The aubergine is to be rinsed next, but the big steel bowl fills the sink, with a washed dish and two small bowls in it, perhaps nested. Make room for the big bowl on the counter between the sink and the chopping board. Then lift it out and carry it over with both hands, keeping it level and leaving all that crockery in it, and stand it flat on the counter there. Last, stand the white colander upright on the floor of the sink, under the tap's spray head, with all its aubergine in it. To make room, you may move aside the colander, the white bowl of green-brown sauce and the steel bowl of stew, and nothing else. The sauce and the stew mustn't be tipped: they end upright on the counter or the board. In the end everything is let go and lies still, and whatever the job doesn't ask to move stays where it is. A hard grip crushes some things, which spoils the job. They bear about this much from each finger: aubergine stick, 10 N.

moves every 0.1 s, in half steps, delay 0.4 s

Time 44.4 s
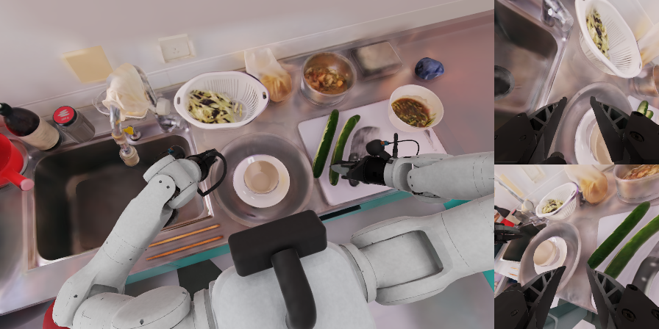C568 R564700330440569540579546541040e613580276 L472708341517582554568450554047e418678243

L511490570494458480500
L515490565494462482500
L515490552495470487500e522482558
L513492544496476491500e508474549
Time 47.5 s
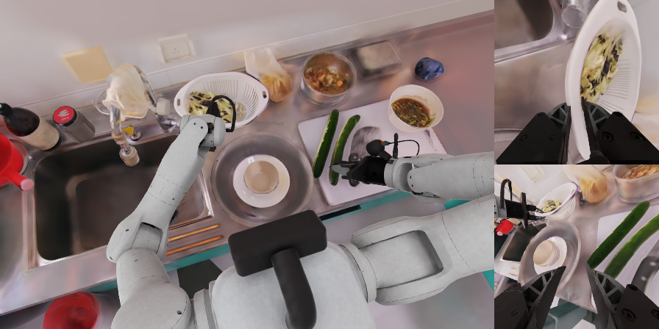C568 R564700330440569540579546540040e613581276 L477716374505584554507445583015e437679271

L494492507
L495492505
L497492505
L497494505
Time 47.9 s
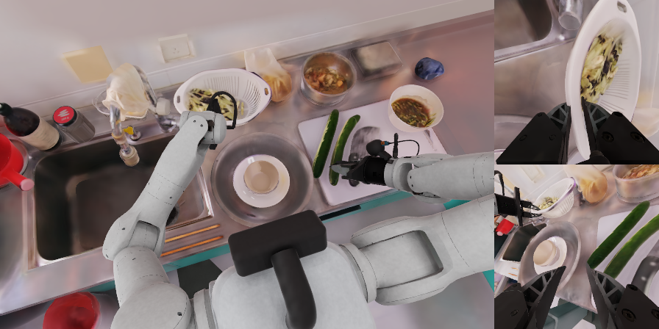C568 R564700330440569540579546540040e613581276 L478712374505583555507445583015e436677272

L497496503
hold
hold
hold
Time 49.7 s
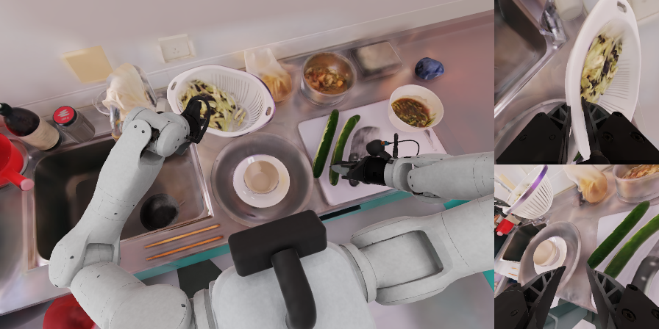C568 R564700330440569540579546540040e613581276 L468688352528581551543442569015e412664256

L451512397500526502490
L449514397500524502490
L451514397498522502490
L450516393493520505490e513312411
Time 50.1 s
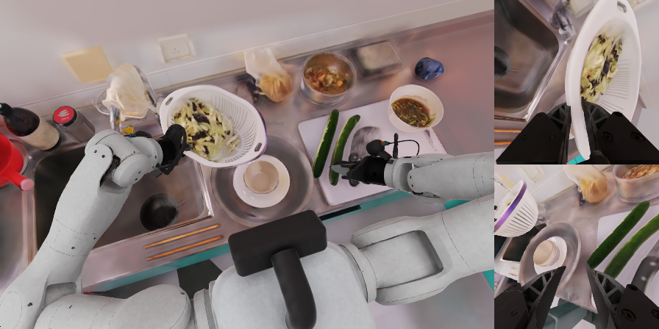C568 R564700330440569540579546540040e613581276 L460687333538581545557441558015e402651234

L448514392491518504490
L446514392490516506490
L444512391491514504490
L445522406493510503490
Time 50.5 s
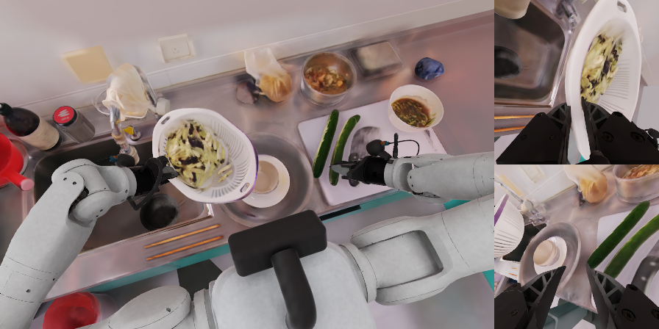C568 R564700330440569540579546540040e613581276 L453687314547579539566439544015e400627213

L444538418495504503490e535456471
L450564450496498501490e506486499
L450588475492492500490
L444578514495484497490
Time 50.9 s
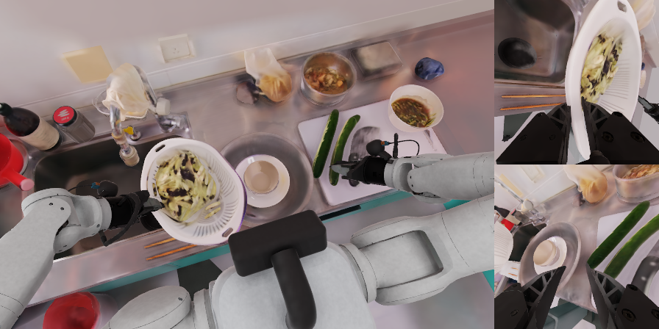C568 R564700330440569540579546540040e613581276 L445690295550582530572442538015e407604204

L437558544499478496490
L427540564502476498490
L428530568503476497490e472550533
L428538566503476497490e474560533
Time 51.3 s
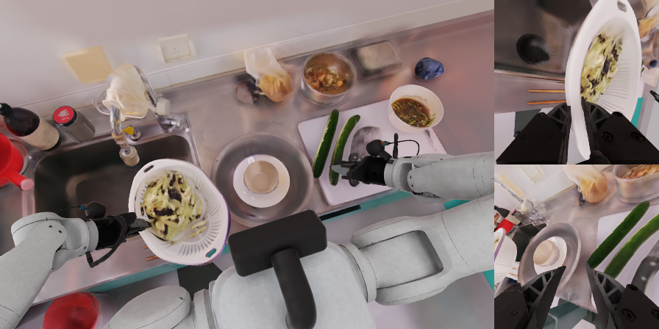C568 R564700330440569540579546540040e613581276 L432704288548583529572444542015e407604203

L428556556498476498490
L441574544497480497490
L448580542498482498490
L458592532498486498490
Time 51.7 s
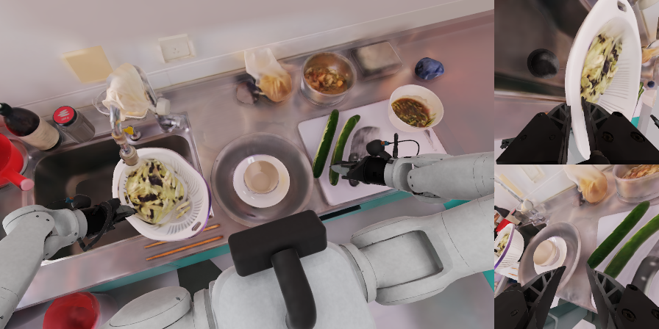C568 R564700330440569540579546540040e613581276 L417710302542582539564443551015e402616209

L463596527501488496490
L473602521501490496490
L478606516498492498490
L492608510
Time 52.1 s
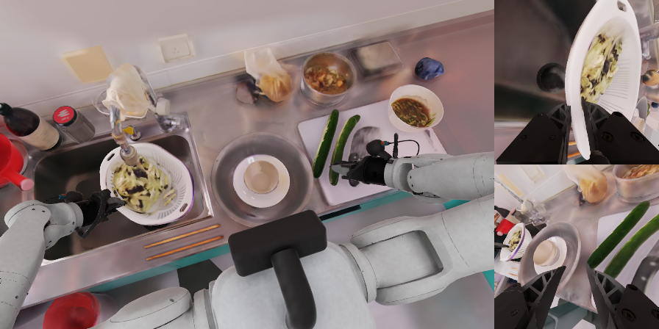C568 R564700330440569540579546540040e613581276 L405726310537583543557444560015e399634214

L497606512
L505598507
L505590503501500496490
L506568501
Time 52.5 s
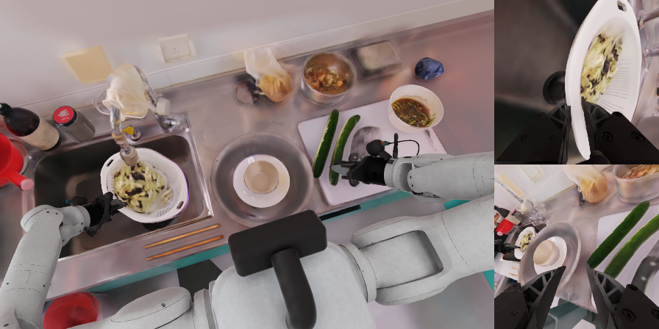C568 R564700330440569540579546540040e613581276 L399746313534583544555444562015e401651220

L506552499
L506532501
L504522499
L502510500498500500535
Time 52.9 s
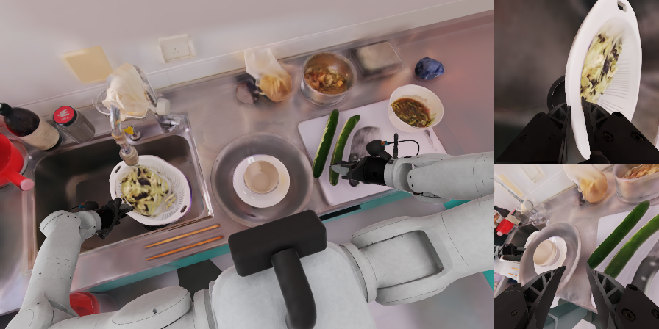C568 R564700330440569540579546540040e613581276 L398764314535582545555443562015e405663227

L502504498498500500535
L503506495498500500527
L502508492498500500508
L502508492
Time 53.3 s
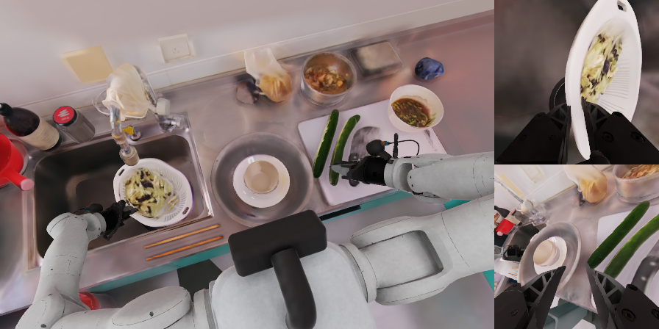C568 R564700330440569540579546540040e613581276 L399767315536582545554443561021e407666229

L502506492
L501504494
hold
hold
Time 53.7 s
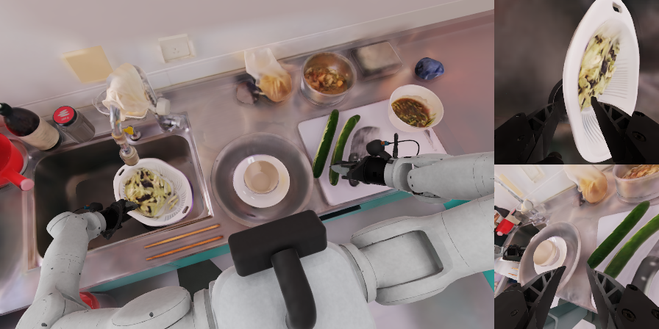C568 R564700330440569540579546540040e613581276 L399767315536582545554443561047e407667230

hold
L492482490
L483462482
L467442472
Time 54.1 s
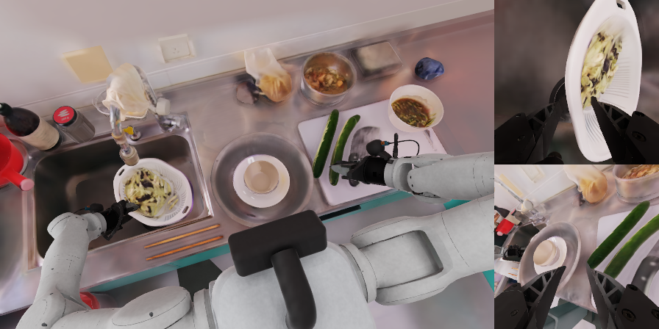C568 R564700330440569540579546540040e613581276 L399768314536582544554443562047e407665229

L460430467
L452426467
L449426470
L457438480
L464448486
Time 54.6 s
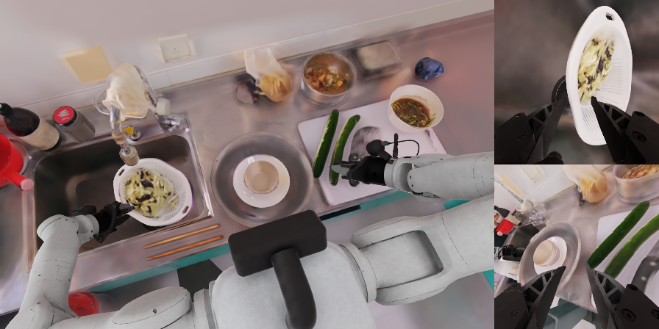C568 R564700330440569540579546540040e613581276 L396760311537582545554442562047e404660225

L483472492
L492488500
hold
hold
